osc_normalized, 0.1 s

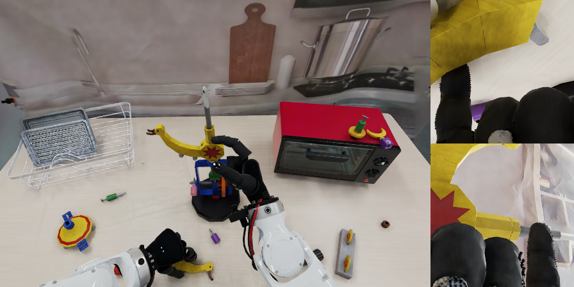R 425 5 311, 0 76 65, -100 -1 1, 51, tips -23 -122 197, -14 -193 196, -4 -127 90, 6 -125 86, 10 -127 69. L 300 91 11, -15 -22 -96, 84 -54 -1, 23, tips -27 138 190, -14 160 176, -11 134 94, -1 132 80, 10 126 67. Camera 95 -10 697, 69 2 -72, 0 -100 -3

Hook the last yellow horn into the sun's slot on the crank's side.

[0.000, 0.000, 0.000, 0.000, 0.000, 0.000, -0.19, 0.000, 0.000, 0.000, 0.000, 0.000, 0.000, 0.000, 0.000, 0.000, 0.000, 0.000, 0.000, 0.000, 0.000, 0.000, 0.002, 0.018, 0.051, 0.011, 0.002, 0.007, 1.00, 0.000, 0.000, 0.000, 0.000, 0.000, 0.000, 0.000, 0.000, 0.000, 0.000, 0.000, 0.000, 0.000, 0.000, 0.000]
